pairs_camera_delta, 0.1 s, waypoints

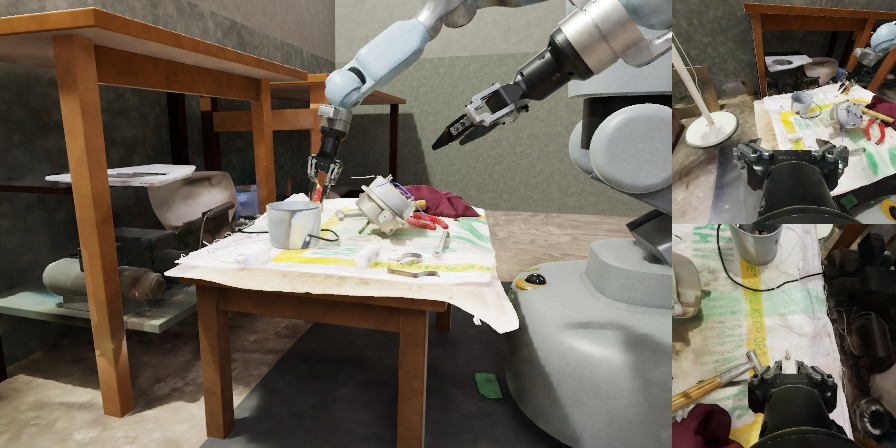R -52 -59 1195, -25 96 9, -92 -26 30, 26. L 153 -107 634, -66 49 57, 55 -20 81, 104. Camera 230, -1 -98 -20

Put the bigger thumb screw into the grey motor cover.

R: position x=-5 y=+20 z=+3 rotation rx=+0.1 ry=+0.4 rz=+0.0 grip=+1
